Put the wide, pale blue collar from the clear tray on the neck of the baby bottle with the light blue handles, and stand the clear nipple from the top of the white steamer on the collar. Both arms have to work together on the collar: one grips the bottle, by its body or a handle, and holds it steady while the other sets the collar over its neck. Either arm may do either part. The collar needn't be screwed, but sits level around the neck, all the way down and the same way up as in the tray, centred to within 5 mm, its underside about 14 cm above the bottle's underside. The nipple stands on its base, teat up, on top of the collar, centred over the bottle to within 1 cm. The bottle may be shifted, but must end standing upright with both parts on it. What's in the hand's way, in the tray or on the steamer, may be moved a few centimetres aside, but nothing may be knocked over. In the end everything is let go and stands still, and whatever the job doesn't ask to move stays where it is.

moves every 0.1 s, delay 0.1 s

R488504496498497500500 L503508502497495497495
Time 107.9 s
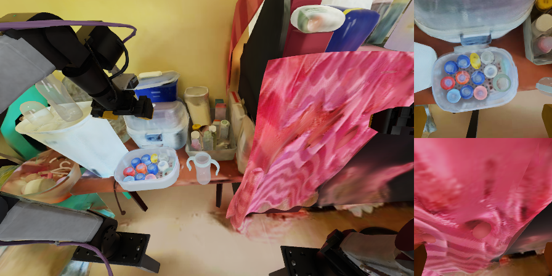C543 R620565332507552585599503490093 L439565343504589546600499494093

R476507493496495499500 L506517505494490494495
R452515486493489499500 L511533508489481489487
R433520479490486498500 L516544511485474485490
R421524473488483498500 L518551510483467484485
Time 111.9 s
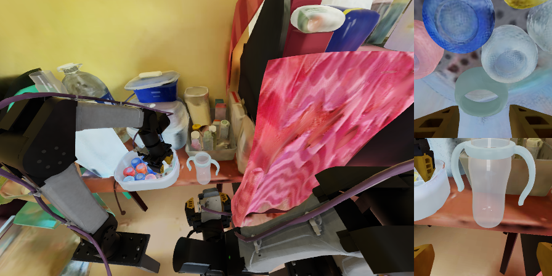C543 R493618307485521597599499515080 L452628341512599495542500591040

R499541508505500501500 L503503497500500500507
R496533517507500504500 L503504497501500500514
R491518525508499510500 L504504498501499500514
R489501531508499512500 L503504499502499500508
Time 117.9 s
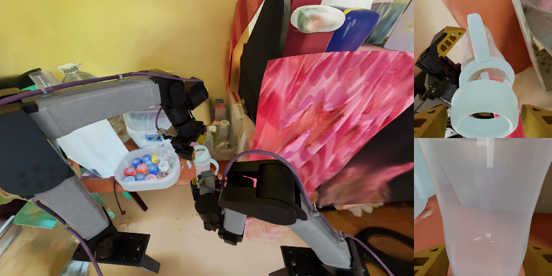C543 R490634336485507599599499515054 L488595334524597505543485589057

L501495500
L500496500
L500496500
L499496500
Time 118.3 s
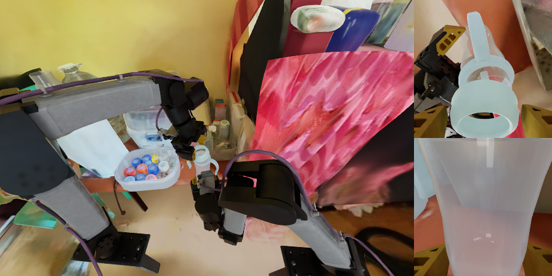C543 R490634336485507599599499515054 L488595334525597505542484589057

L499496500
L499496500
L499496500
L499496500
L499498500
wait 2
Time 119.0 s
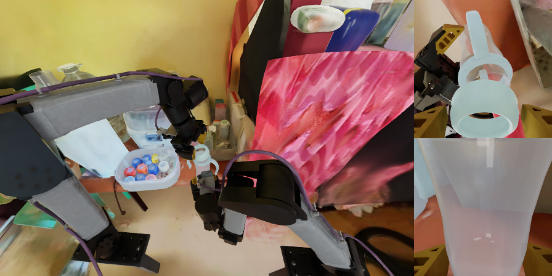C543 R490634336485507599599499515054 L488594334526596506542483589057

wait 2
L499504501
L500507501
L499510502
L499511502
L500511503
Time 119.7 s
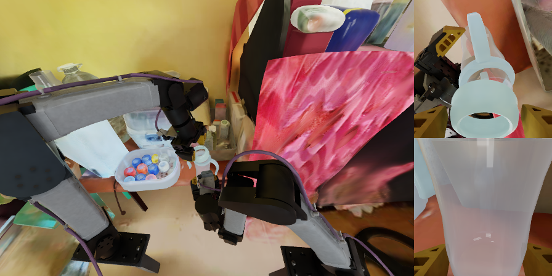C543 R490634336485507599599499515054 L488596334525597506542484589057

L500511504
L500507504
L500504503
L500504503
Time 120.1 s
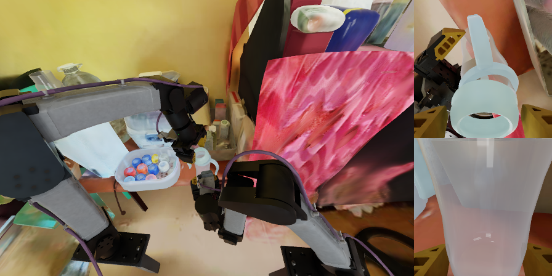C543 R490634336485507599599499515054 L488598334525597506542483589057

L499504502
L501504503
L503505503
L504505504
